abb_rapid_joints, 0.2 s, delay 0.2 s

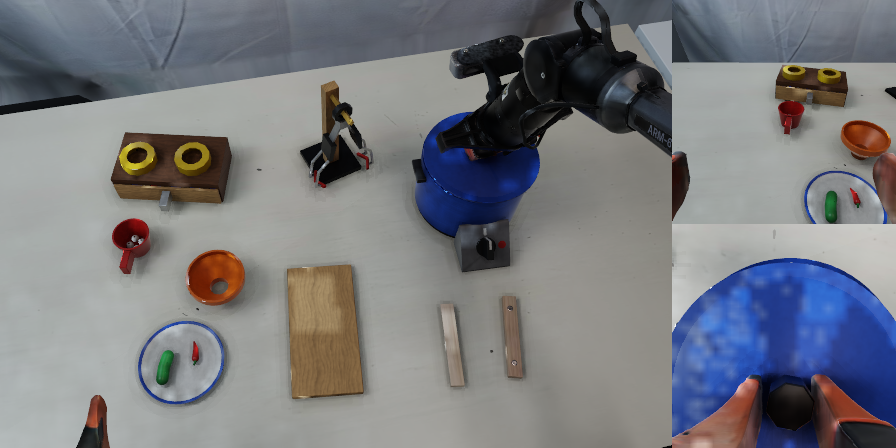R joints 6 107 -77 2 47 -2, 424 -249 135, 33 4 -94, 11 -99 0, 23. L joints 0 0 0 -2 22 0, 174 278 185, 96 -11 -26, -11 -99 2, 100. Camera -9 39 743, 50 -11 -86, -21 -98 0
T_ROB_R: MoveAbsJ [6.5,106.7,-77.2,1.9,47.2,-1.7], vmax, fine, tool0;
T_ROB_R: g_MoveTo 22.7;
T_ROB_L: MoveAbsJ [0.5,0.0,0.1,-1.7,22.1,-0.3], vmax, fine, tool0;
T_ROB_L: g_MoveTo 99.8;

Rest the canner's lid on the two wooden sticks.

T_ROB_R: MoveAbsJ [8.0,92.5,-64.0,2.5,47.8,-3.9], vmax, fine, tool0;
T_ROB_R: g_MoveTo 10.4;
